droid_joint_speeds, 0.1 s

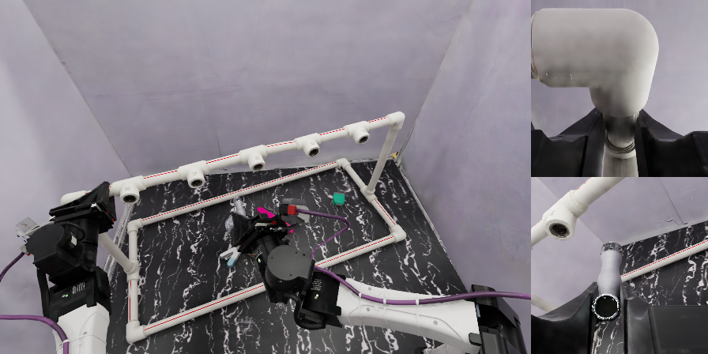R joints 68 93 72 27 52 33, 296 97 346, 96 28 7, 26 -76 -60, 20. L joints 25 62 54 9 10 -89, 372 411 378, 97 26 2, -1 -2 100, 25. Camera -41 55 844, 67 -3 -74, -7 -100 -3

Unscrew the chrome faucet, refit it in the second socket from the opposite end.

[0.19, 0.46, 0.46, 0.14, 0.18, -0.15, 1.00, 0.02, 0.01, 0.01, 0.00, 0.02, 0.00, 1.00]
